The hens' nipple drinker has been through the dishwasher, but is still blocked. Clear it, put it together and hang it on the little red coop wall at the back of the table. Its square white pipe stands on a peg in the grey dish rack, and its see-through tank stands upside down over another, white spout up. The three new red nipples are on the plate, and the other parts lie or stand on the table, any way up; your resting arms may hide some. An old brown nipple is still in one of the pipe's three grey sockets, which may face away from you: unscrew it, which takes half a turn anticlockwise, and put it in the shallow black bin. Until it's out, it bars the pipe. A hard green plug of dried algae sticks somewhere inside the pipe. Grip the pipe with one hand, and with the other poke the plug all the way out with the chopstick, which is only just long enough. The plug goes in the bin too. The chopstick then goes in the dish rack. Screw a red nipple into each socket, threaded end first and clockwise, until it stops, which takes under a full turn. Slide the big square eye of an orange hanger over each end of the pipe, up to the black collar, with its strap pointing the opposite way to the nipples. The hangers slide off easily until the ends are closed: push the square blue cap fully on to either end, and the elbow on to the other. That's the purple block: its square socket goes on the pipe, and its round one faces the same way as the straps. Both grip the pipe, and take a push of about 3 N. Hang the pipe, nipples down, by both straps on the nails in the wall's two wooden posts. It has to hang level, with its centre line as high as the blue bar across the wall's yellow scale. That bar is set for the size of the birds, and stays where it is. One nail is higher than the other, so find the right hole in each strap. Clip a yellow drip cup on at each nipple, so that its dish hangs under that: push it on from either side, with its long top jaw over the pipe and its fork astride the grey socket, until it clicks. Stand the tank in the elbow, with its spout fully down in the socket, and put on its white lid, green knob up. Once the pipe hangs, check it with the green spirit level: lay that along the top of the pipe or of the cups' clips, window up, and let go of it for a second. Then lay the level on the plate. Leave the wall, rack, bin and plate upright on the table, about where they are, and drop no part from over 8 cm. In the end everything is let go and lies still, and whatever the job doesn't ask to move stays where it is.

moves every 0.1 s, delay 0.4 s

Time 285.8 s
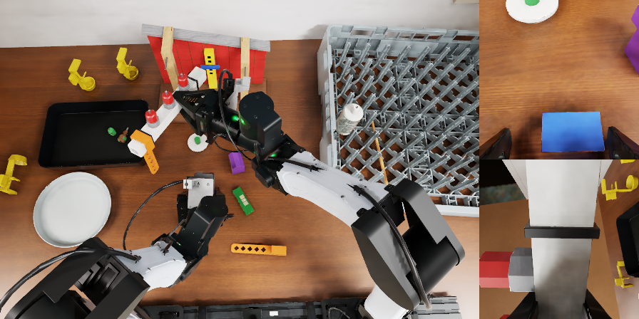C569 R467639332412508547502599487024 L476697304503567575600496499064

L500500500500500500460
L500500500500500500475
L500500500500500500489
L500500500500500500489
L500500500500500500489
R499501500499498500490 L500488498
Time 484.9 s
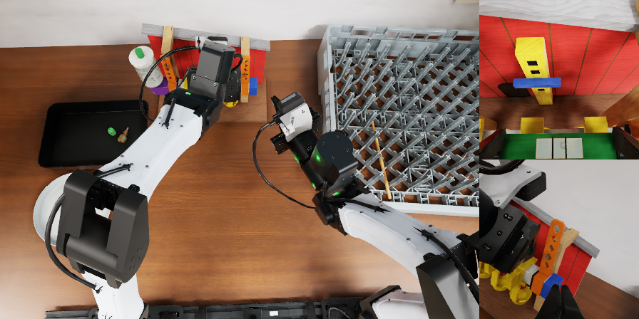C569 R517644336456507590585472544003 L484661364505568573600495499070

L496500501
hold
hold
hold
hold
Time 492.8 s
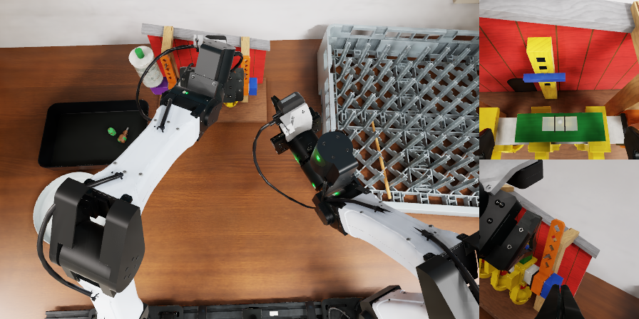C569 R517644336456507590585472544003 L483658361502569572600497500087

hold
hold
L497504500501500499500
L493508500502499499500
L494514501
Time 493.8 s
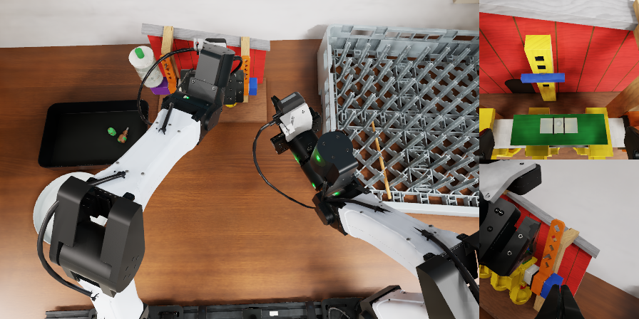C569 R517644336456507590585472544003 L483659362503567574600495500087

L498507509
L498503509
L498498508
L498493508
L498491508
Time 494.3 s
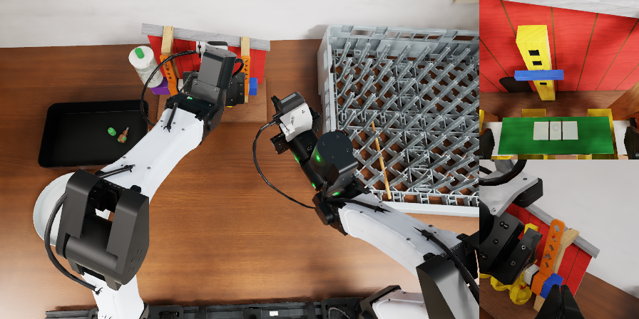C569 R517644336456507590585472544003 L484665363502568573600496500087

L497492507
L497493506
L497495505
L499497504
L500499502
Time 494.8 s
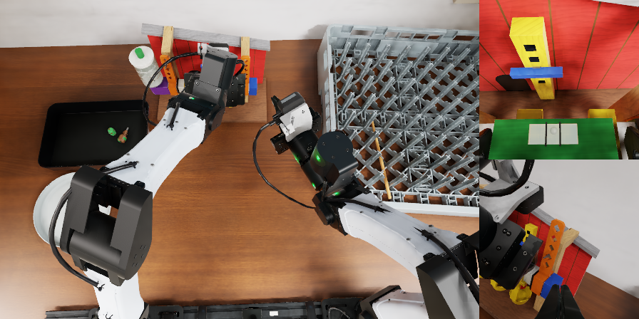C569 R517644336456507590585472544003 L484666364502569573600496500087

hold
hold
hold
L500500500500501500471
L500500500500500500471
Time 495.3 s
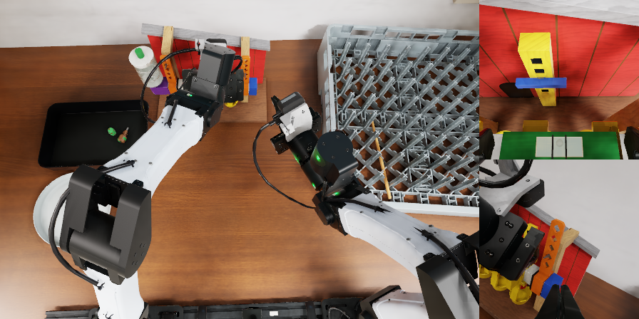C569 R517644336456507590585472544003 L483664365502568574600496501087

L500500499500500500486
L500500499500500500489
L500500499500500500489
L500500499500500500489
L497492496
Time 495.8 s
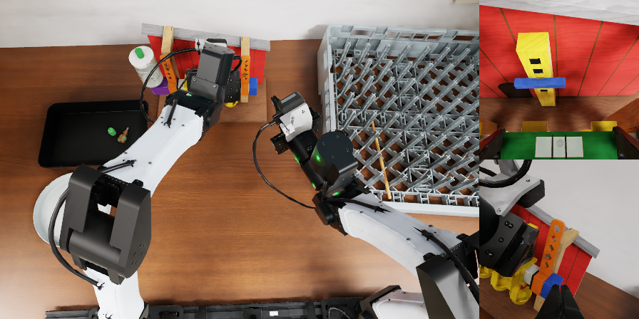C569 R517644336456507590585472544003 L483664365503568573600496500070

L493484493
L482483484
L471481475
L465485469
L465489468503500500490
L468495468
L469500466
L469501467501501500490
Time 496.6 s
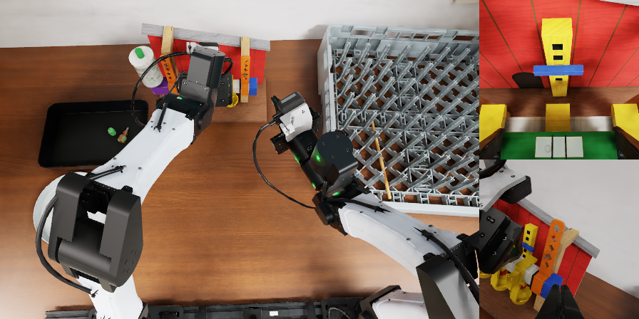C569 R517644336456507590585472544003 L475664360502569572600496501070

L469500467
L481496476
L481497476
L479499474
L471503468501501500490
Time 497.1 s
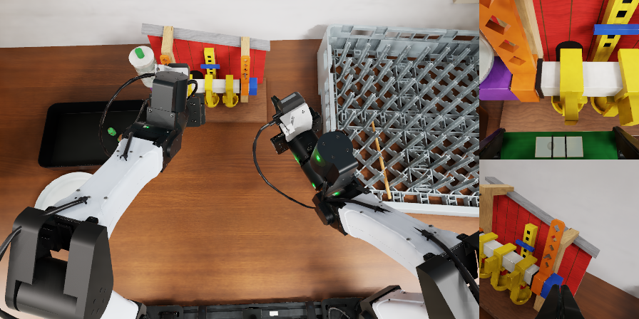C569 R517644336456507590585472544003 L461667348500569573600497503070

L480499477
L482499477
L480501474
L472505468
L482501477
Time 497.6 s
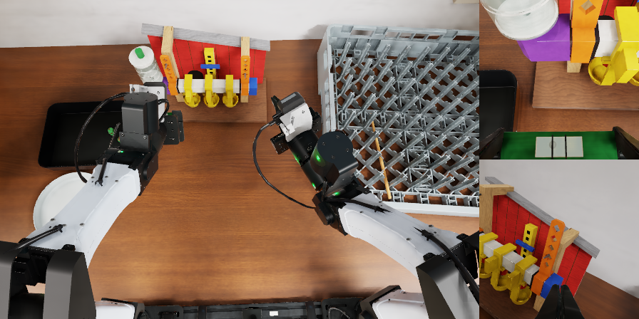C569 R517644336456507590585472544003 L450669339499569572600497505070

L484502477
L482503475501503500490
L475506468
L485502477
L486503478502503500490
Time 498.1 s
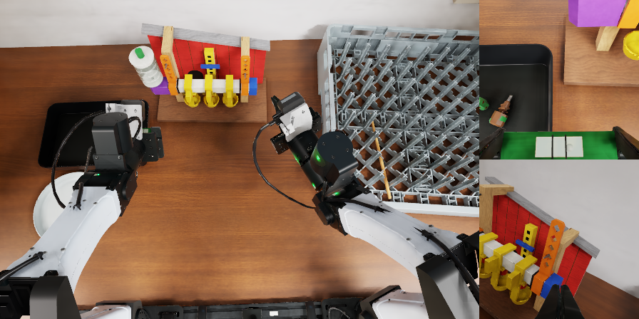C569 R517644336456507590585472544003 L440672332499569573600496505070

L483504475502504500490
L475508469501503500490
L486504478502504500490
L488504479502505500490
L486505476502505500490
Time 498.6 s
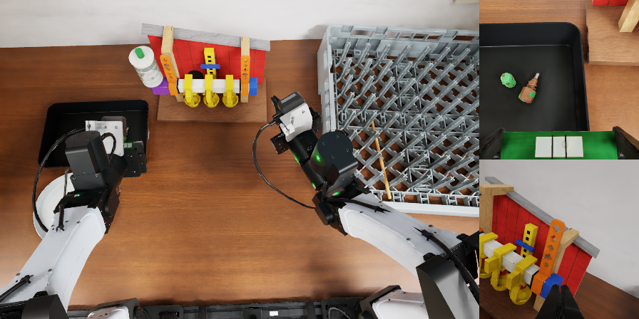C569 R517644336456507590585472544002 L429675322497569572600497507070

L478507470502504500490
L489504479502505500490
L491504479502506500490
L488506477502506500490
L481510471501504500490
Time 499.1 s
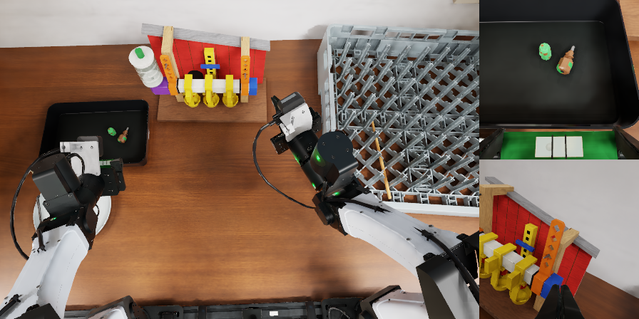C569 R517644336456507590585472544002 L416679312496569572599497509070

L492508478501505499490
L494510479500506499490
L490513476500506498490
L485516473499505498490
L489519476500506498490
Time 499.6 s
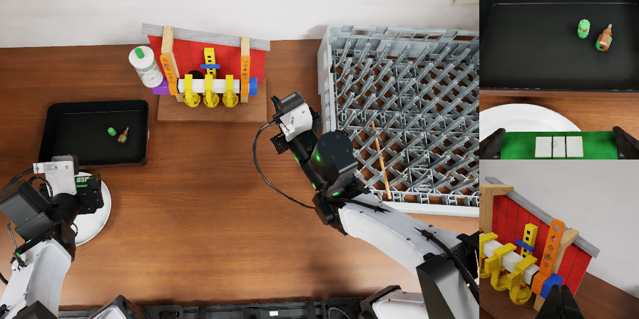C569 R517644336456507590585472544002 L405681304494568573599498511070

L494517483501507499490
L498514488502507499490
L502512493503506500490
L505511497503505500490
L509513498502505499490
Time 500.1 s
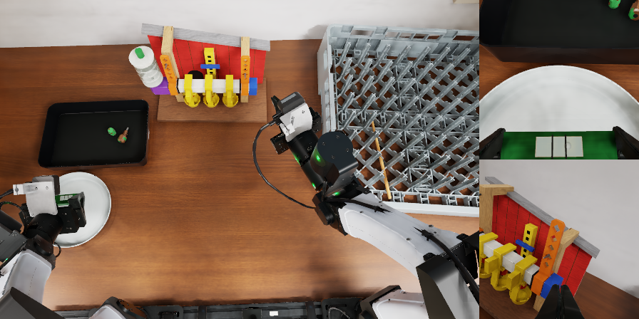C569 R517644336456507590585472544002 L396687294495570571599497511070

L512515497501504497490
L512511496501503497490
L512510497501502497490
L511509497501502497490
L511512497500502496490
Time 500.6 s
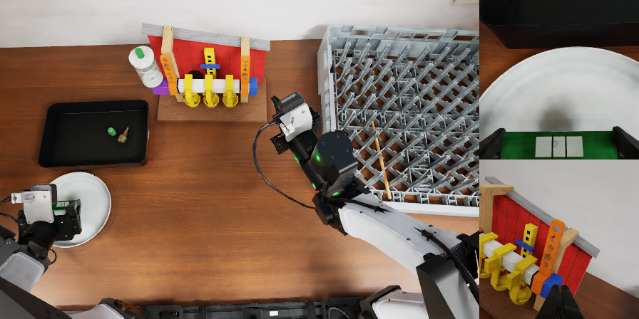C569 R517644336456507590585472544002 L393691293495569572600499507070

L512512497500502496490
L512509497501502496490
L512506497501502497490
L512503497501502497490
L511503497501502497490
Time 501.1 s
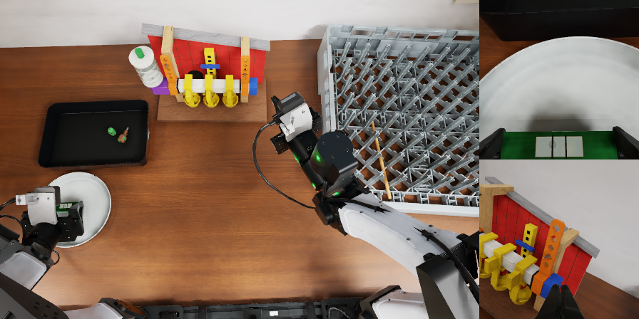C569 R517644336456507590585472544002 L393694293495569572600499507070

L511503497501502497490
L511503497501502497490
L509501498501502497490
L505499500
L502499500
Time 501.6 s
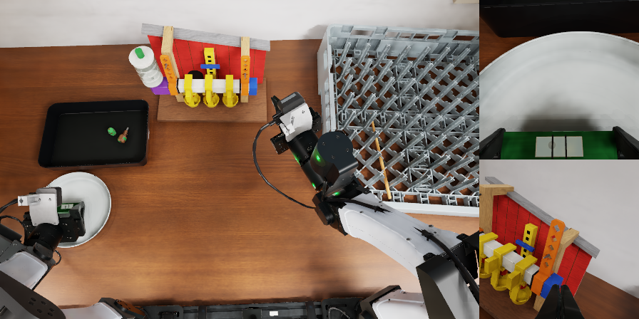C569 R517644336456507590585472544002 L394695293496569573600499507070

hold
hold
hold
hold
hold
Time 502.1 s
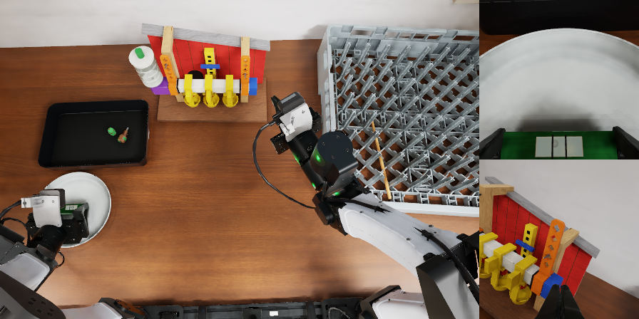C569 R517644336456507590585472544002 L396696292499568574600496505070

hold
hold
hold
hold
hold
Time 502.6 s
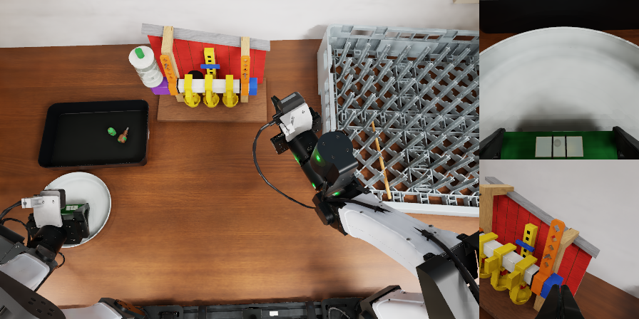C569 R517644336456507590585472544002 L396696292499568573600496505070

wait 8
L500499500500499501517
L500499500500499501517
L500500500500499501512
hold
L501502499
L501502500
L500500500
hold
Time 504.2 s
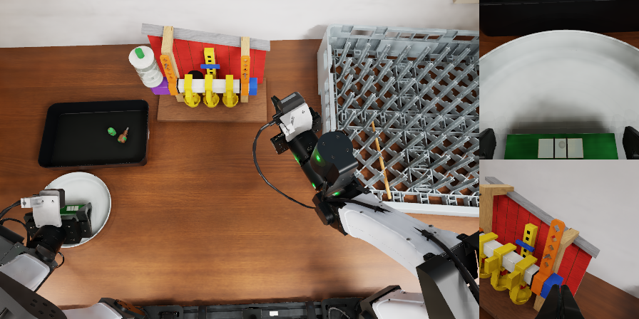C569 R517644336456507590585472544002 L396695292499568574600497505085

L500493497
L501487494
L500477490
L497470486
L495463487502502503500
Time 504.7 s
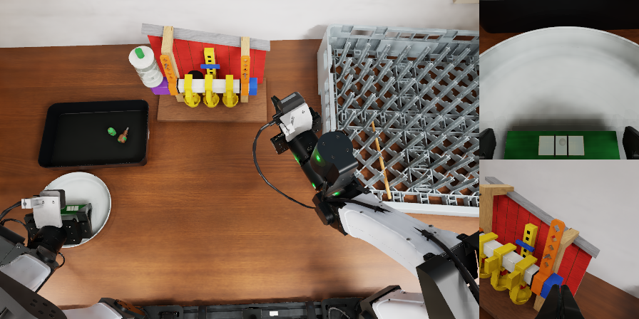C569 R517644336456507590585472544002 L396696292498568573600496506085

L492457489504503505500
L490459492505503506500
L491463494505503506500
L493474499504504505500
L493482502504504504500
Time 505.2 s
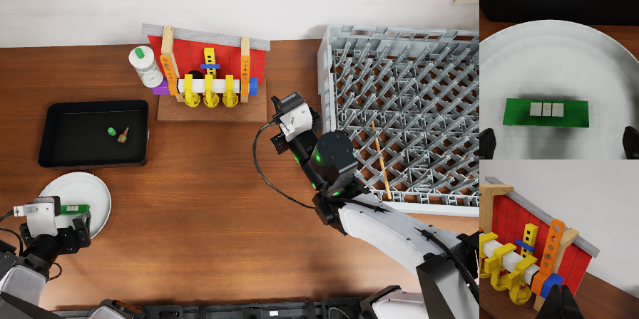C569 R517644336456507590585472544002 L399687284500571570599492509085

L494488503503503503500
L495490503503502502500
L495490503503502502500
L495490503503502502500
L496492503
